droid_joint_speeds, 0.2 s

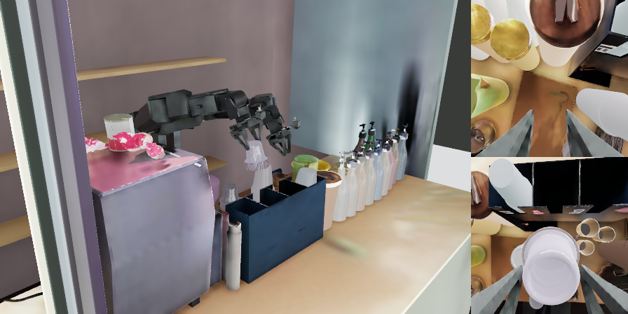R joints -113 18 97 -54 -106 -35 76, 765 -143 361, 43 10 -90, 2 -99 -10, 62. L joints 101 -8 -90 63 83 69 -78, 743 74 273, 46 11 -88, 26 -97 1, 35. Torso joints 13. Base. Camera 1740 -1172 829, -68 65 -34, 69 72 0

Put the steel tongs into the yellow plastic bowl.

[0.00, 0.00, 0.00, 0.00, 0.00, 0.00, 0.00, 0.42, 0.00, 0.00, 0.00, 0.00, 0.00, 0.00, 0.00, 0.64, 0.000, 0.050, 0.000, 0.00]
